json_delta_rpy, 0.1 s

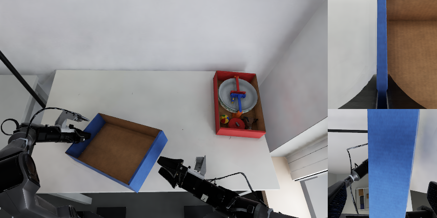R 153 -17 193, 48 87 -10, -10 -6 -99, 93. L 307 289 52, 29 -57 -77, -41 -80 44, 9. Camera -3 1 850, 48 -3 -87, 1 -100 3

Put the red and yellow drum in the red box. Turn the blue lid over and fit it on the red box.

{"right": {"grip": 1.00}, "left": {"position": {"x": -0.1, "y": -0.4, "z": -0.3}, "grip": 0.00}}
